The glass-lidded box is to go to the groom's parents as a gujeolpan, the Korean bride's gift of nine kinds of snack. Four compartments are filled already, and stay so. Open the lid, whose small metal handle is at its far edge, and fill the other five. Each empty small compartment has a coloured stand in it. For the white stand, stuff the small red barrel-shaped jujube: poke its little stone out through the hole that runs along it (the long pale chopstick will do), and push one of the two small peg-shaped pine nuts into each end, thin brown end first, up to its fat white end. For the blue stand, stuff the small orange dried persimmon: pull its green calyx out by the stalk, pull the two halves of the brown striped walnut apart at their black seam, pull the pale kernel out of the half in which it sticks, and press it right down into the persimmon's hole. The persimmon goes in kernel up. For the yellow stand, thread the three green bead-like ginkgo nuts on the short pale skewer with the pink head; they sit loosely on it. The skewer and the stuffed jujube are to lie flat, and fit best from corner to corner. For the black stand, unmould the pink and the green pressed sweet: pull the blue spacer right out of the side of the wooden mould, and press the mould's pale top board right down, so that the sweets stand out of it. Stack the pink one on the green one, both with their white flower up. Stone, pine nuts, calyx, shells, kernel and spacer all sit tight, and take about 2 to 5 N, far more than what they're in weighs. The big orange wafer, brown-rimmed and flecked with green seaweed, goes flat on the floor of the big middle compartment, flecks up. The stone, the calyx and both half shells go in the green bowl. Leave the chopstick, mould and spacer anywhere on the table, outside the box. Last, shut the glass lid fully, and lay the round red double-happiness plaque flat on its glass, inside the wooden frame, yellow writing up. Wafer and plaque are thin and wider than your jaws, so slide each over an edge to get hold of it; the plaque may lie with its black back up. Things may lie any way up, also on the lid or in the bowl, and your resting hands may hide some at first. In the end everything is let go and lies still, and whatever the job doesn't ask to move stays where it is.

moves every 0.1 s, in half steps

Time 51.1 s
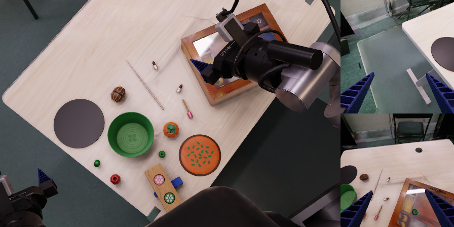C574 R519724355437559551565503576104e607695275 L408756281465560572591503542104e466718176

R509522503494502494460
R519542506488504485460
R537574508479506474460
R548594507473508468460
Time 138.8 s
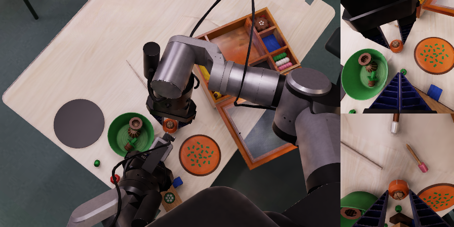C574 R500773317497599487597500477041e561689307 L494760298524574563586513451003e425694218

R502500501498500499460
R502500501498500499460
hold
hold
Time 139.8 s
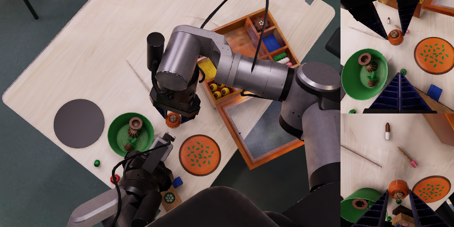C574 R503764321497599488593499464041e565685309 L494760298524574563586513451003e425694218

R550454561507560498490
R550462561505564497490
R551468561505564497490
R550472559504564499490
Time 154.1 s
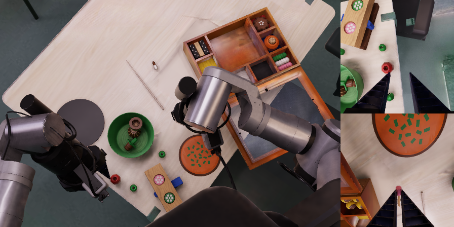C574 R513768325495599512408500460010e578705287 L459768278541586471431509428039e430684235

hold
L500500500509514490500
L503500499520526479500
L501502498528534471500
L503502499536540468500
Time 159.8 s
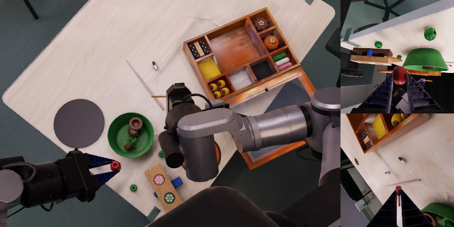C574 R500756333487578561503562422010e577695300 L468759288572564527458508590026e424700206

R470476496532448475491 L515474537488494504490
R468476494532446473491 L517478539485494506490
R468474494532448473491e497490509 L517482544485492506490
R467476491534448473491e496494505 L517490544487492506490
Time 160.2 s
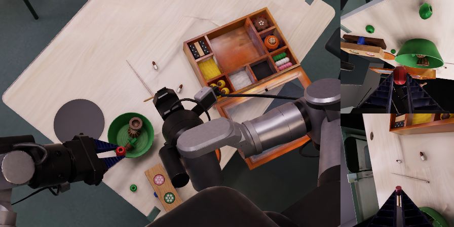C574 R493750333474564572547574452010e575691304 L471754297567570524452517586026e425696215

R468478487534450473491 L515496543487490508490
R471478486535450471491 L513502542487490508490
R467476485534450473491 L513508544487490508490
R468476481536452474491 L512516540487490508490
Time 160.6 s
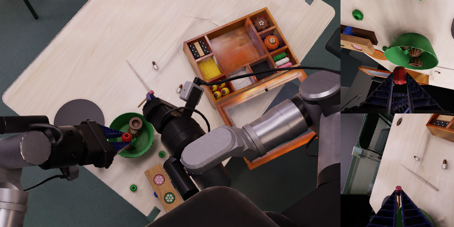C574 R486745331459551575572569493010e574688306 L474756306562576522444522580026e428694224

R471476480537452472491 L511516537489490509490
R471478478539452471491 L506520532491490508490
R471478478540454473491e499488508 L506518527494492506490
R473484474538456475491e501492504 L502518520496494507490
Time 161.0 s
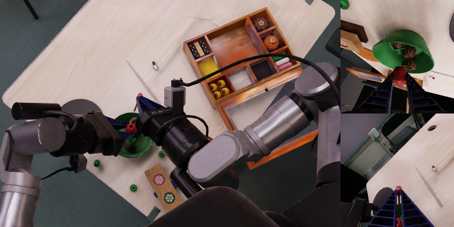C574 R480741327443540572580548537010e572684309 L476759312556580521438524575026e433692231

R475486473538458475491 L503516518496494505490
R482512473525474483491 L502514513497496503490
R489538471509488492491 L501512511497496503490
R496532482 L497506508
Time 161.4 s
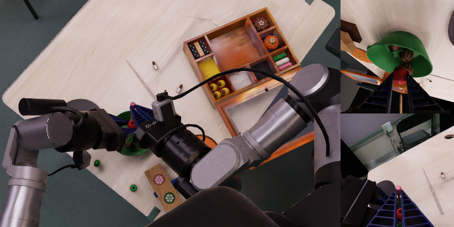C574 R476743322435536567576534555010e571685309 L477762314554581521435524573026e435691233

R500512494
hold
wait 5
R501508498
R499516497499498496491
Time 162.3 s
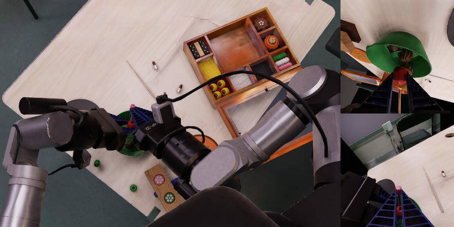C574 R476745322435536567576533556010e570686308 L476762314554582521435524572026e436691234

R499514497
hold
R499510496
R498518493
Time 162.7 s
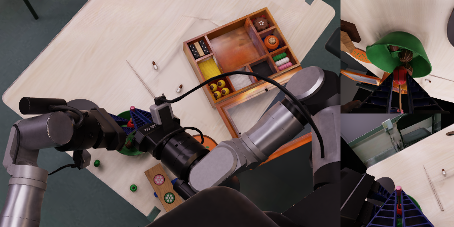C574 R476747321435537567576532556010e569687308 L476762314554582521435524572026e436691234

R499524491
R499522491
R499522489
R499522489
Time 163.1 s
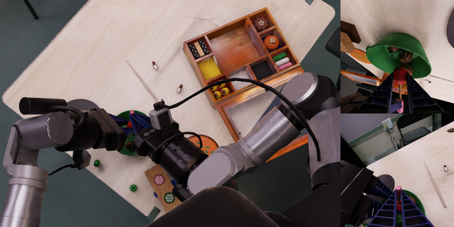C574 R475751319435537567576532556010e568689306 L476762314553582521435524572026e436691234

R501518492
R501512496
R501510496
R502512494
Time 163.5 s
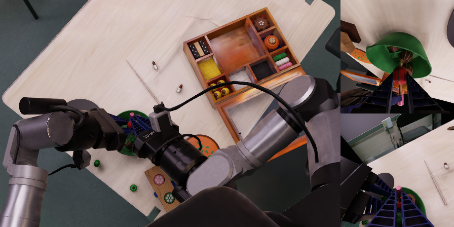C574 R475752319435537567576532556010e568691305 L476762314554582521435524572026e436691234

R500514494
R499514491
R499510491
R501510492 L504498499
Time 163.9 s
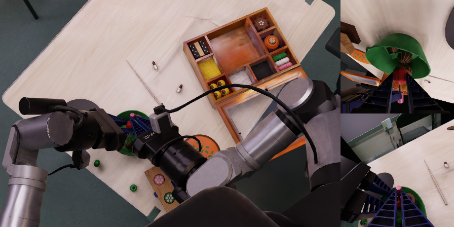C574 R475754319436536567576532556010e567692305 L476763314553582521435524572026e436691234

R501508492 L504498501
R501508492 L504498501
R501508492 L504498501
R501508492 L504498501
R501508492 L504498501
R501508492 L504498501
R501508492 L504498501
R501508492 L504498501
R499508491 L504498501
R499508491
R499508491
R502486501
R503466509
R502444520
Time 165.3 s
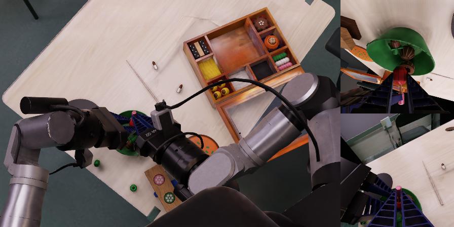C574 R477750320436538567577531556010e569689307 L478761315555581522436524573026e436691234

R500432525 L489508494
R518460533482520503491 L489496494
R535494535465542503491 L491482495
R543510529458550505491e507512492 L494474498
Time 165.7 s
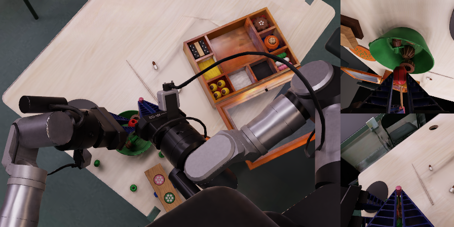C574 R482745327449549571585540534010e571684309 L477759314554581521435524572026e435691233

R544518521458550505491e510516489 L494470500
R546524515456552506491 L494482500
R542526512458552507491 L494494500
R543528510460552508491 L494502498
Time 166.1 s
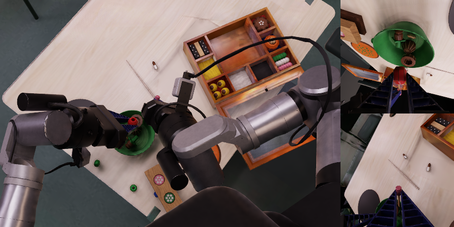C574 R492751329473570567587547487010e572686308 L477756314554581521435524573026e433690233

R543530504457552509491 L494502500
R540530499456552511491 L494502498
R539528498458552512491 L494502498
R536530493458550512491e518518483 L494502498
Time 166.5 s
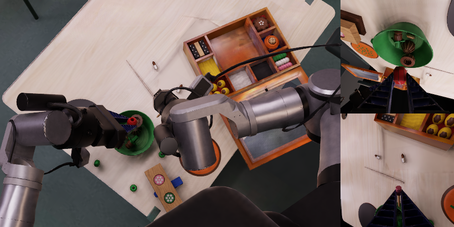C574 R499757328487585551574542447010e574688306 L477756314554582521435524572026e433690233

R533532490458550512491e519520481
R528532484456552513491
R524530485458552513491
R518530483457550515491
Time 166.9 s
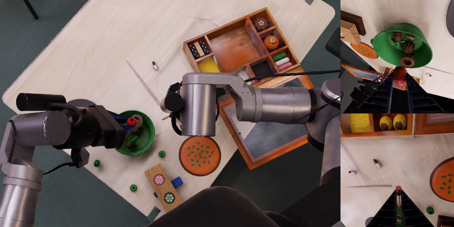C574 R506765324493597522541523411010e578691303 L477756314554582521435524572026e433690233

R515530480457550515491
R513538487465540511491
R508548490473530510491
R506544496485516506491e501524477
